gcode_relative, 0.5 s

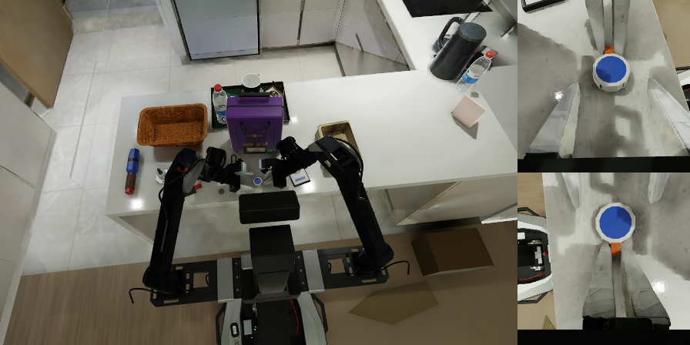R 358 -26 14, 6 63 -78, 100 -7 2, 8. L 360 33 21, -6 -87 -50, -100 7 0, 61. Camera -141 27 1065, 46 -3 -89, -10 -100 -2

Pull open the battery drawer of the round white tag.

T1 G91 G1 X0.0 Y0.0 Z0.0 A0.0 B0.0 C0.0 S0.0
T2 G91 G1 X-0.9 Y-13.5 Z-7.9 A-0.1 B-0.1 C0.0 S59.7
